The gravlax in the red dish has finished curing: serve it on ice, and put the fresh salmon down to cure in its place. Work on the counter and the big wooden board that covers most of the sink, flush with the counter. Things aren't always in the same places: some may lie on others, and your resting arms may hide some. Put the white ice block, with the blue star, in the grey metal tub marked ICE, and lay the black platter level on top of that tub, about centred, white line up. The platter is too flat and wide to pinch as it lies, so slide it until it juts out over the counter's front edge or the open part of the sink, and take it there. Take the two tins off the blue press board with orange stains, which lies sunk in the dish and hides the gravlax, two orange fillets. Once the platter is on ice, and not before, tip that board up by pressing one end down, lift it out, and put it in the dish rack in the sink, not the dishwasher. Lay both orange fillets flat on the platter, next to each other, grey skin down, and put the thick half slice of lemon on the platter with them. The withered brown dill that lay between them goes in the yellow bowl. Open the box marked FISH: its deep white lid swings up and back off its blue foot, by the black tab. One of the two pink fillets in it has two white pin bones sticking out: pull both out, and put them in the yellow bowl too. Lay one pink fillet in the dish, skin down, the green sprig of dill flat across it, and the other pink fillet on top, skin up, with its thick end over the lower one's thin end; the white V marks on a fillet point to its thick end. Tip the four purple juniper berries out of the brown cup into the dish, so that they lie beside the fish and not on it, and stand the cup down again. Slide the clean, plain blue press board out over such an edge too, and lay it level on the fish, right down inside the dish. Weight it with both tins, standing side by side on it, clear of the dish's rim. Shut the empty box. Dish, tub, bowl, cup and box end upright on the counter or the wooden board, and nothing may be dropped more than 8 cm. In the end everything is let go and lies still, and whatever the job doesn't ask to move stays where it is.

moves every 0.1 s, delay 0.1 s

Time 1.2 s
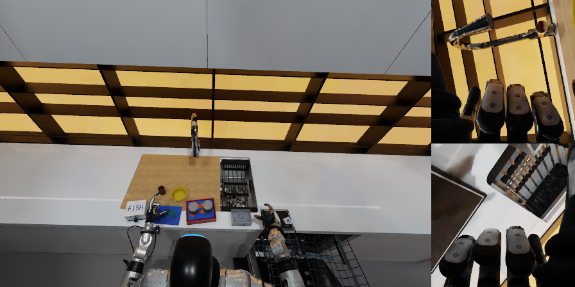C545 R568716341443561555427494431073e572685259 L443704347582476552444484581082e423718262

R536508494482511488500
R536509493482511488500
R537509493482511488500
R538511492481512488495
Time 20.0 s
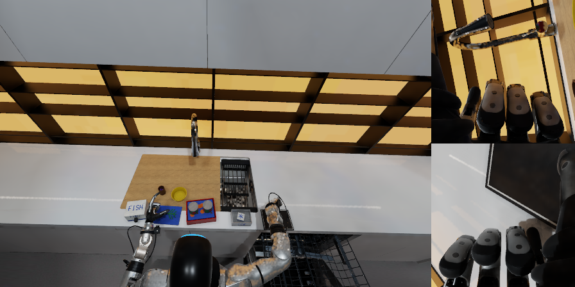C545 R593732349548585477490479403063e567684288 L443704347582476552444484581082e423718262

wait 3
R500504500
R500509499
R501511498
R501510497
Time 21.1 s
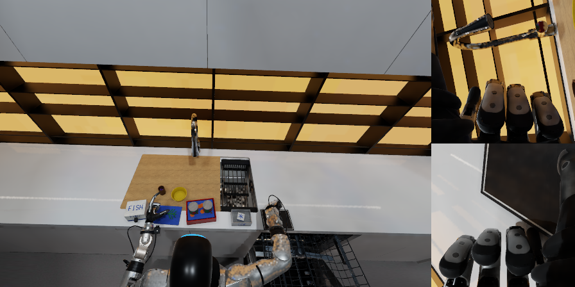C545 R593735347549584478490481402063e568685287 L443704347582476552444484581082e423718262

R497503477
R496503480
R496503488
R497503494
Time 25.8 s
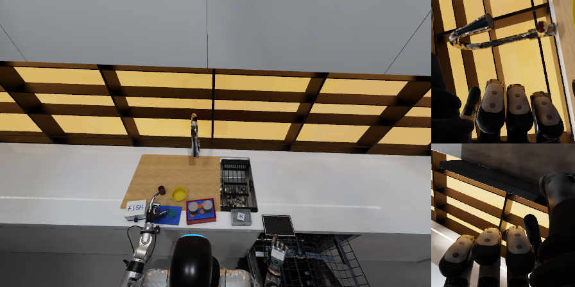C545 R586739317526532591492595468031e560711254 L443704347582476552444484581082e423718262

R499503496
R499503497
R499503497
R499503497
R499503497
R499503497
R499503497
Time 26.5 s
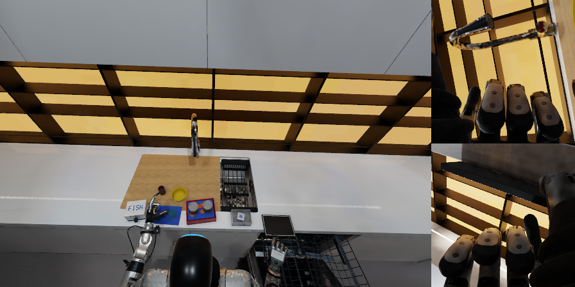C545 R585740316525533591492594468031e560711254 L443704347582476552444484581082e423718262

R500502498
hold
hold
R502500506500501500500
R504499513
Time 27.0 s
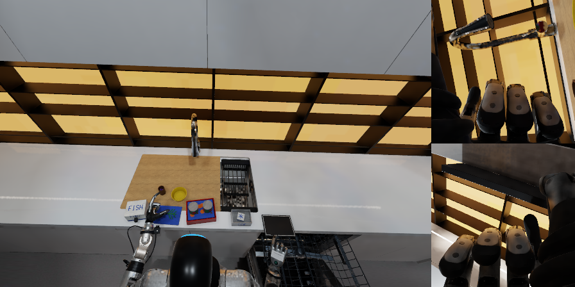C545 R585740316525534591492594467031e560711254 L443704347582476552444484581082e423718262

R505499517
R505501516
R504502509e494507505
R502502503e494507500
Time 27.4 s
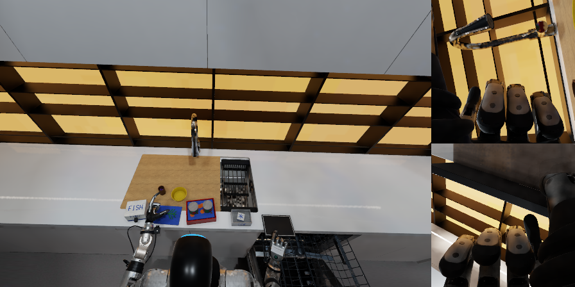C545 R587740322526534590492594467031e560712258 L443704347582476552444484581082e423718262

R501499501501501500471
R502497502501501499471
R500499501500500500495
R500500500500500500495
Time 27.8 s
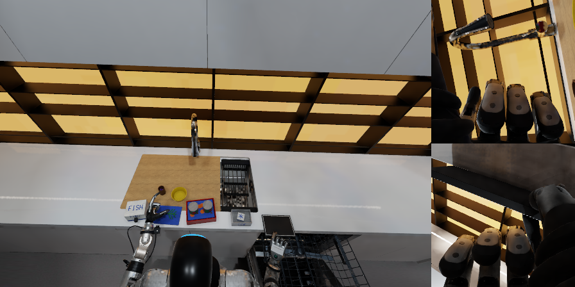C545 R587740322526533590491594468008e558714257 L443704347582476552444484581082e423718262

R500500500500500500495
R500487500
R500475501
R500464502
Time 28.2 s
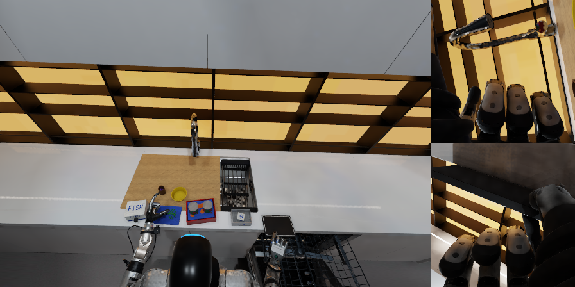C545 R587739322526535590492594466008e559712256 L443704347582476552444484581082e423718262

R500460504503501501496
R500471504503501501496
R500482504504500501497
R501491503503500500497
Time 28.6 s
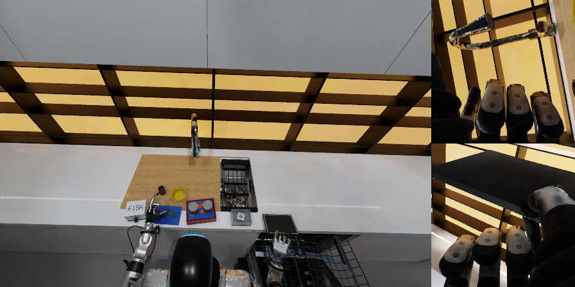C545 R587729322526536590491593465006e562706250 L443704347582476552444484581082e423718262

R502494502
R501494502
R501495501e498503499
R501494501
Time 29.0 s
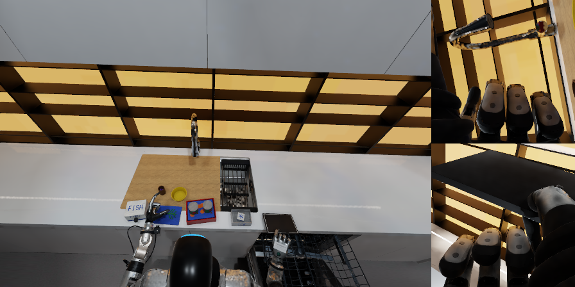C545 R587729322526536590490593466006e562706250 L443704347582476552444484581082e423718262

R501494502
R501495502
R501495501
R501495501
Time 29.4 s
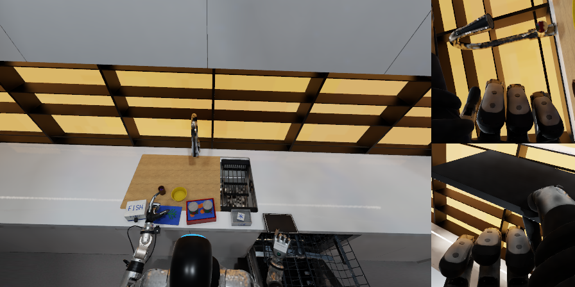C545 R587729322526535590490593466006e562707250 L443704347582476552444484581082e423718262

R501495501
R501495501
R501495501
R501495501
R501495501
R501495501
R500496501
R500497501
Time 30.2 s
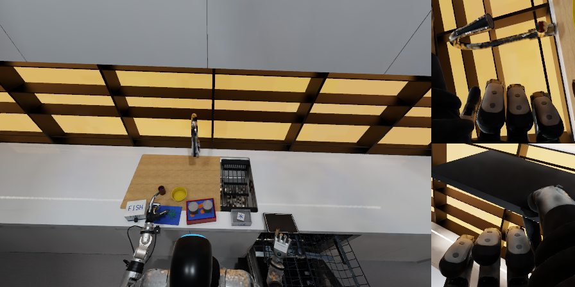C545 R587728322526535590490594466006e562707250 L443704347582476552444484581082e423718262

R499498501
R499498501
R499498501
R499498501
R499498501
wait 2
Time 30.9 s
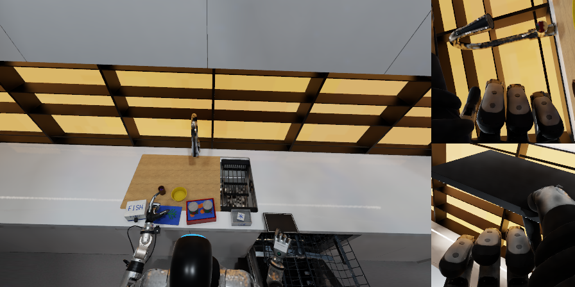C545 R587728322526534590491594467006e562707249 L443704347582476552444484581082e423718262

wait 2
R484488502502499500497
R468478504503497500497
R458477506504496500497
R458481508505496500497
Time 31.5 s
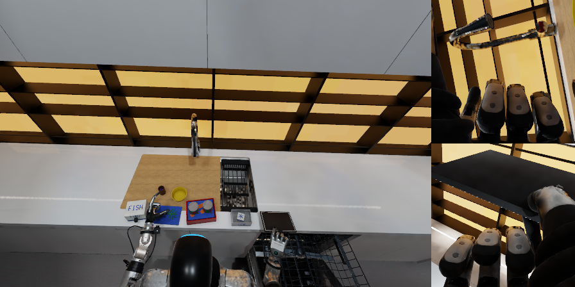C545 R579722323524531592492595470006e561706247 L443704347582476552444484581082e423718262

R463488506504496500497
R463495505503496500497
R460498505503495499497
R461501505503495499497
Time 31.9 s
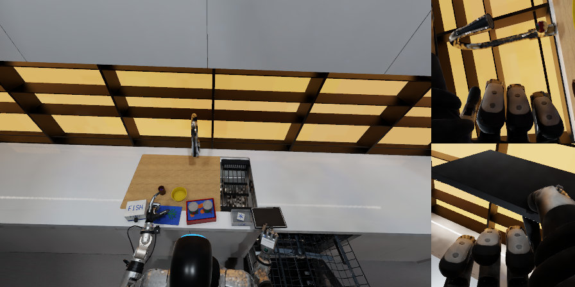C545 R568719325521526594493597475006e559708247 L443704347582476552444484581082e423718262

R459502505503495499497
R457502505503495500497
R459502505503495500497
R461502504503495500497
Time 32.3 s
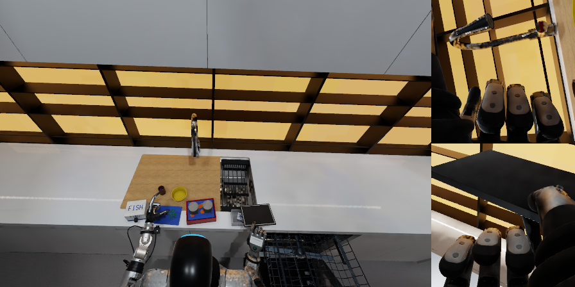C545 R555719327517521596495598479006e555714249 L443704347582476552444484581082e423718262

R464503504502495500497
R467503503501496500497
R472503502501496499497
R478503501501497500497
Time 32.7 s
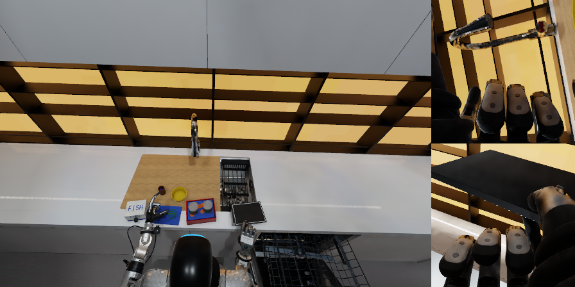C545 R544719329513517598496599483006e551718252 L443704347582476552444484581082e423718262

R484507501500497500497
R488509500
R490510500
R490510500500497501497
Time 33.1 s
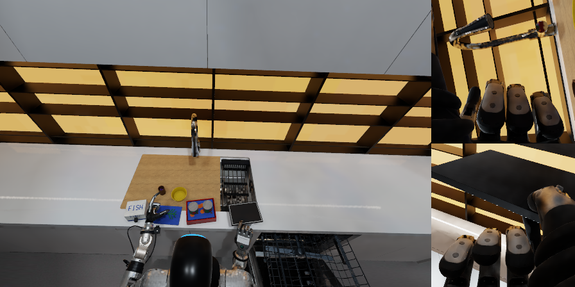C545 R541721330513517598497599484006e549720253 L443704347582476552444484581082e423718262

R491510500500497501497
R491510500500497502497
R491509500500498502497
R492506500
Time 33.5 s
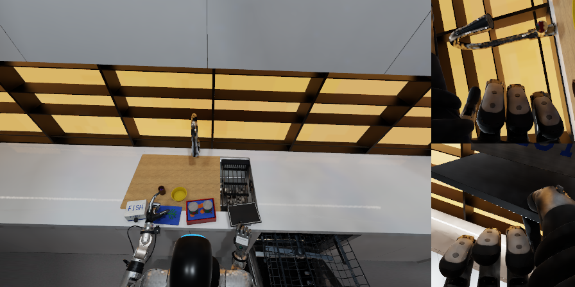C545 R540723330512516598498599484006e548721253 L443704347582476552444484581082e423718262

R493504499
R493502499499497501497
R493502500499497501497
R493502500499497502497
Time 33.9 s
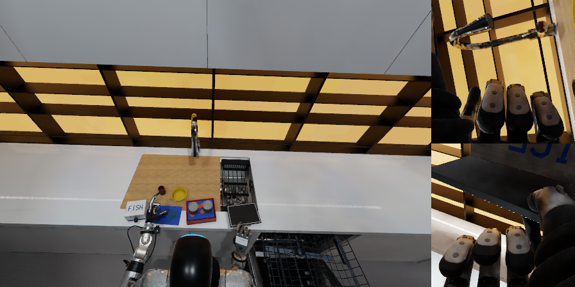C545 R540724330513516598498599484006e547721254 L443704347582476552444484581082e423718262

R493502500499498502497
R493502500
R493502500
R493501499
R493501500
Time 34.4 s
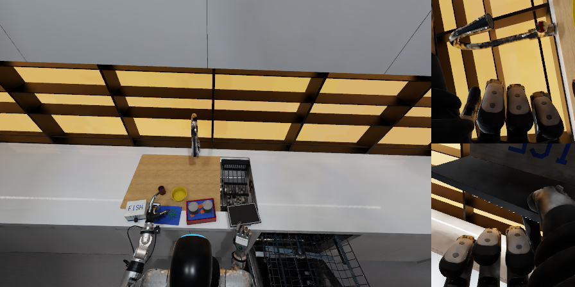C545 R540724330512516598498599484006e547721254 L443704347582476552444484581082e423718262

R494500500
R495500499
R495500499
R495500500
R495500500
R495500500
R495500500
R495500499
R497500499
